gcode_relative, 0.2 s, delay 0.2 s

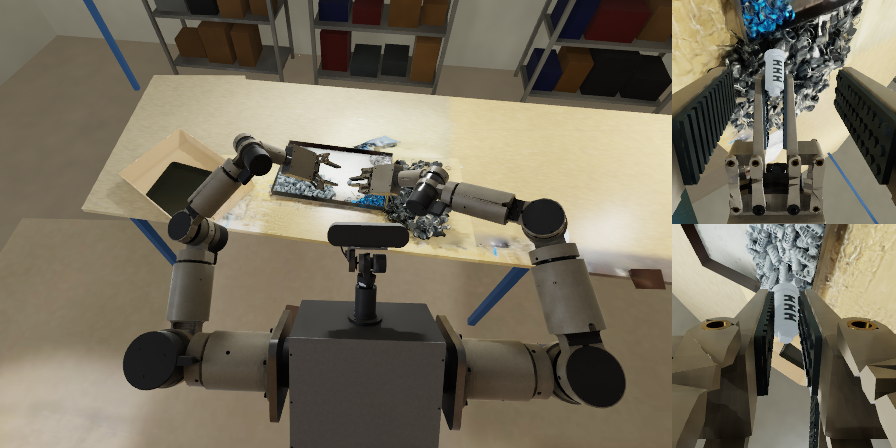R 559 25 182, 45 64 -61, -86 13 -50, 11. L 558 84 214, 28 -69 -67, 86 -13 50, 47. Camera -166 37 1035, 55 4 -83, 4 -100 -2

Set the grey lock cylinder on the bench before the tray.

T1 G91 G1 X0.0 Y0.0 Z0.0 A0.0 B0.0 C0.0 S6.5
T2 G91 G1 X-2.1 Y5.3 Z9.8 A0.0 B0.0 C0.0 S47.9
